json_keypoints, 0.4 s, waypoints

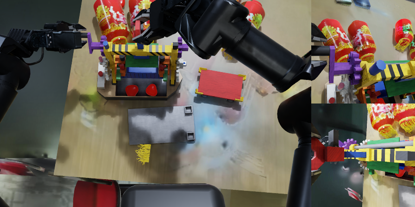R 553 66 381, 0 69 -72, -100 0 0, 50. L 602 257 251, 42 -50 -75, -87 1 -50, 32. Camera 155 20 1162, 24 0 -97, 0 -100 0
{"right": {"points": [552.7, -17.2, 467.5, 587.8, 66.1, 381.1, 518.0, 66.2, 381.2]}, "left": {"points": [550.7, 317.7, 341.4, 579.0, 257.5, 238.3, 624.0, 256.9, 264.0]}}

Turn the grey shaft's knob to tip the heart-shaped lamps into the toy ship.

{"right": {"points": [552.9, -16.9, 466.7, 566.4, 66.4, 380.3, 539.6, 66.4, 380.3]}, "left": {"points": [544.7, 324.2, 352.6, 572.9, 263.8, 249.4, 618.4, 263.2, 275.6]}}
